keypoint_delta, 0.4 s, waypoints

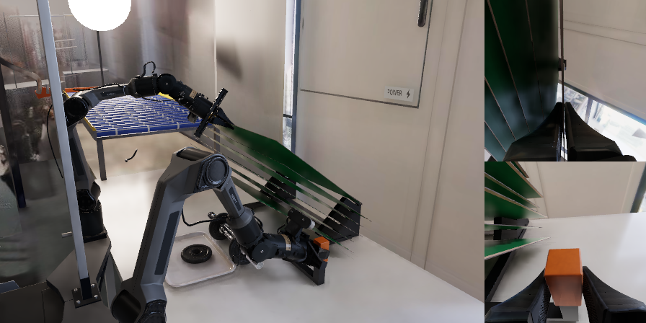R 203 510 879, 79 36 50, 51 6 -86, 32. L -36 235 1137, 83 56 8, 52 -80 30, 2. Camera 610, 0 29 96, 100 0 0

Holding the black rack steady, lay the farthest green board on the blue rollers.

R500502500516503473484499527 L449500475521448494533445502
